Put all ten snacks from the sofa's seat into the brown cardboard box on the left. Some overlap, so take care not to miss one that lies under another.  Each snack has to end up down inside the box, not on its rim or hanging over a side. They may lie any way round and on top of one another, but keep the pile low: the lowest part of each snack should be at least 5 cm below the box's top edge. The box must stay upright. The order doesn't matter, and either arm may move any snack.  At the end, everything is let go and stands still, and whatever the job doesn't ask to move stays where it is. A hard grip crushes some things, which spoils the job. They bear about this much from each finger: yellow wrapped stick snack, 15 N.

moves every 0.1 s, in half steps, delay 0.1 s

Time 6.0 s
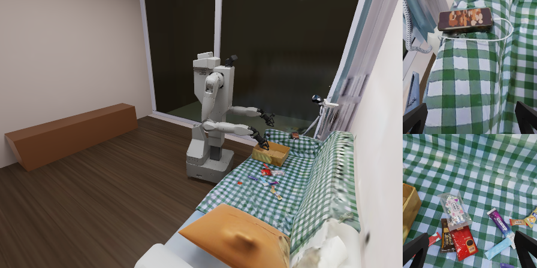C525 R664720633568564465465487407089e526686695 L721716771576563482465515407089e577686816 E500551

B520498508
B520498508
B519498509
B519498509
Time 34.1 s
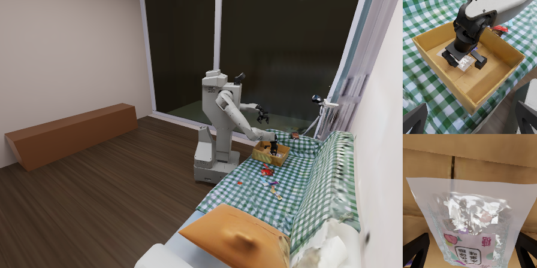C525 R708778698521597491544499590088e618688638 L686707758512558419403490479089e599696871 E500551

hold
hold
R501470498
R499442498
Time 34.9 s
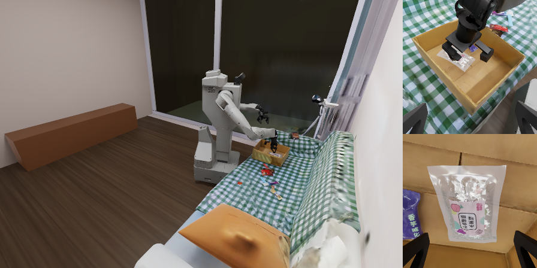C525 R705759696521598494539497592088e615681627 L686707758512558419403490479089e599696871 E500551

R458438429502490499500
R451446418504488499500
R445462412506486500500
R460478428504492501500
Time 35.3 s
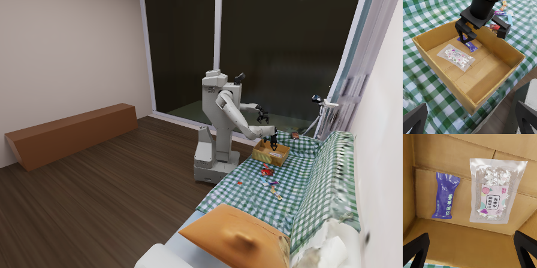C525 R696751685521598499531495595088e607674616 L686707758512558419403490479089e599696871 E500551

R460482428502492499500e435480448
R472484454504492499500e450488465
R458490448506490498500
R455502446504490501500
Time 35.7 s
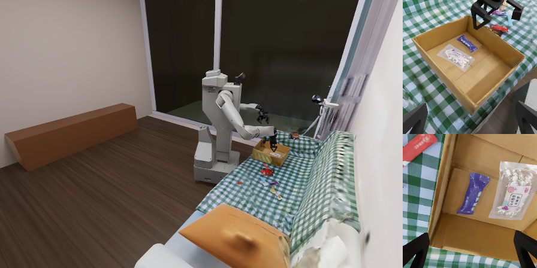C525 R691746674522597503526491596088e595669606 L686707758512558419403490479089e599696871 E500551

R435500413504484501500
R422502383506480498500
R405506359508478498500e364436434
R392520344506478498500e355432440
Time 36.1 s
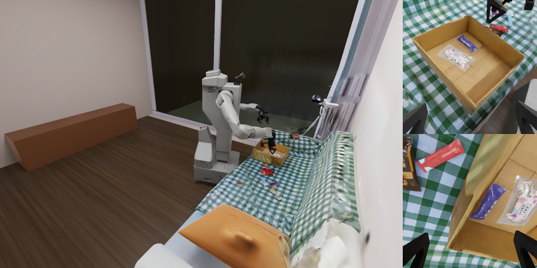C525 R681746659523597510514486598088e580662598 L686707758512558419403490479089e599696871 E500551

R382530339508476500500e354430449
R387542348506478500500e370438461
R391552355504480501500e388446472
R409568381502486501500e421468486
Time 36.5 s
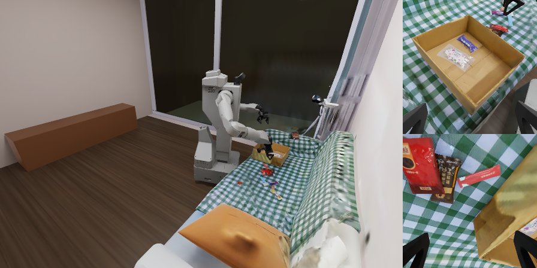C525 R666751640524595519498480598088e563654591 L686707758512558419403490479089e599696871 E500551

R433576407501494502500e455490495
R466568449
R491558492
R503542510
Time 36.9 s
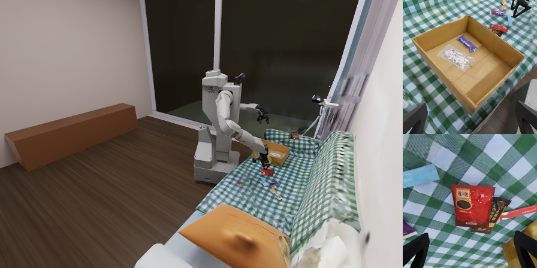C525 R655764624522596519498481598088e555652590 L686707757511558419403490479089e599696871 E500551

R504530507
R501518502
R500508500
hold
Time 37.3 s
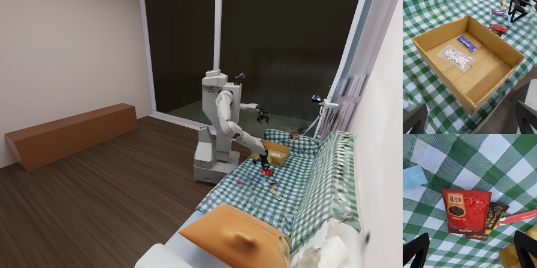C525 R656767626522595520496480598088e557655591 L686707757511558419403490479089e599696871 E500551

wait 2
R515528500
R530554502
R529570508
R522566527502500499500
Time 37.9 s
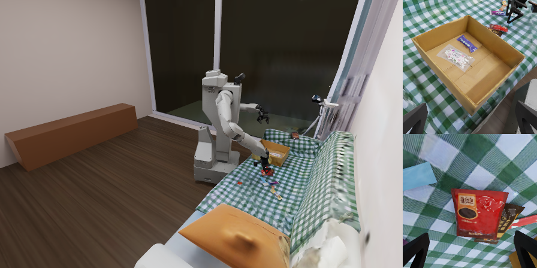C525 R660775623523596518498482598088e561658593 L686707757511558419403490479089e599696871 E500551

R513552521
R506542515
R506530505
R506522507
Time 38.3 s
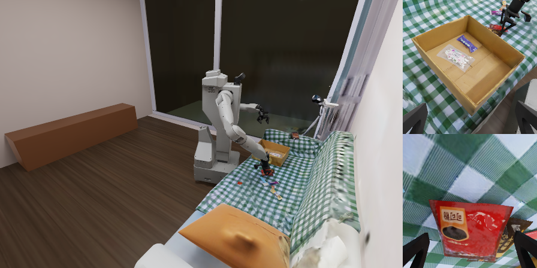C525 R663784628523595520497480598088e566664596 L686707757511558419403490479089e599696871 E500551

R503516503e500520508
R501514502e498518507
R495514504501502502495
R493512506501500502495
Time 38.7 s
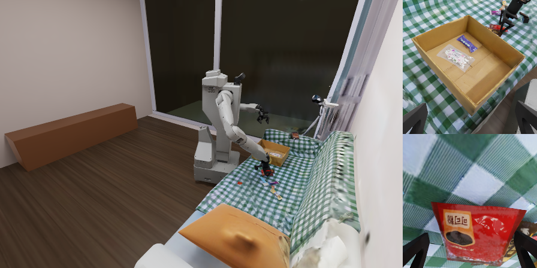C525 R664785627524595519498481598087e566666596 L686707757511558419403490479089e599696871 E500551

R497510505501500502490
R496508507502500501490
R495508510502500501490
R495508512502498501490
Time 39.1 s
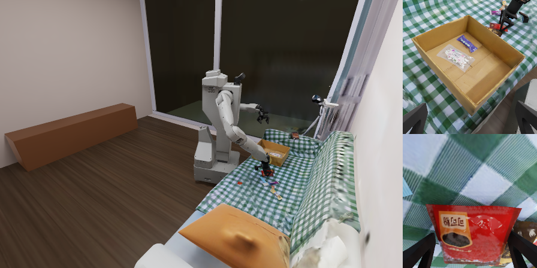C525 R664785625524595518498482598073e566666596 L686707757511558419403490479089e599696871 E500551

R495508512502498501490
R495506512502500501490
R497506509502500501495
R496506507502500501495
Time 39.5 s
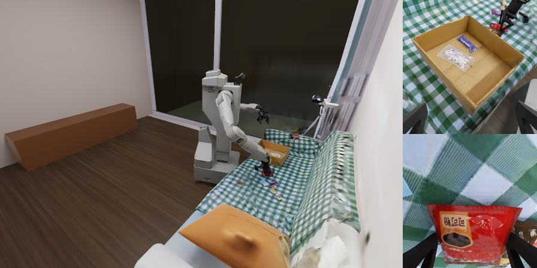C525 R664785625524595518498482598070e566666596 L686707757511558419403490479089e599696871 E500551

R497506509502500501495
R497506509502500501505
R497506509
R497506509
R497506509
R497506509
R497506509
R497478509
R497450509
R500404506501510502500
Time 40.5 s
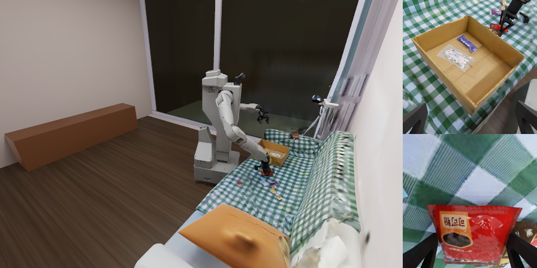C525 R661781631521595521499479598070e564663595 L686707757511558419403490479089e599696871 E500551

R510370493497522503500
R522360489496528501500
R520374503498530501500
R514392525499534504500
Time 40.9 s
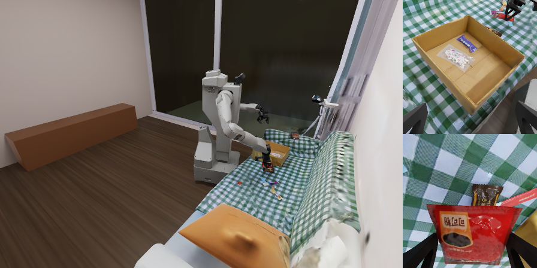C525 R663759630522596516518480596070e560657592 L686707757511558419403490479089e599696871 E500551

R516398539500536506500
R522410554501536504500
R530414554500536500500
R533430563498538501500
